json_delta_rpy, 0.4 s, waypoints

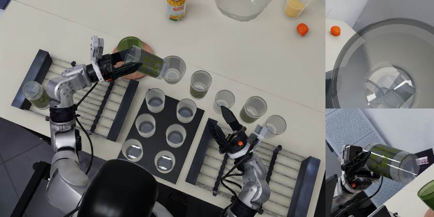R 304 -111 217, 48 79 37, 79 -21 -58, 74. L 369 140 231, 62 -77 12, -69 -47 55, 61. Camera 41 -69 1020, 27 11 -95, 38 -93 0

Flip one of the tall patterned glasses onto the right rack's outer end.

{"right": {"position": {"x": -0.2, "y": 12.2, "z": 21.0}, "rotation": {"roll": 7.6, "pitch": 0.9, "yaw": 1.1}, "grip": 0.89}, "left": {"position": {"x": -26.7, "y": -64.8, "z": 25.4}, "rotation": {"roll": -13.0, "pitch": -9.0, "yaw": -7.4}, "grip": 0.25}}
